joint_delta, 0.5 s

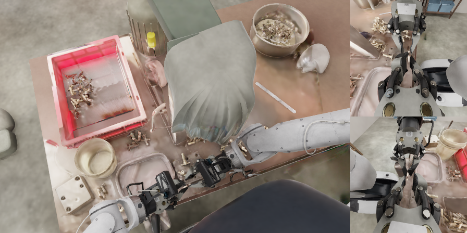R joints 19 -31 -50 -118 -34 -21 -17, 279 -46 141, 0 92 -39, 100 0 0, 19. L joints 51 -40 -26 -115 47 -32 -13, 274 -22 132, 0 -92 -39, -100 -1 1, 3. Camera 203 42 937, 34 -17 -92, -45 -89 0

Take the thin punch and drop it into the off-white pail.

R533550484495480451503501 L500544485484485483517497
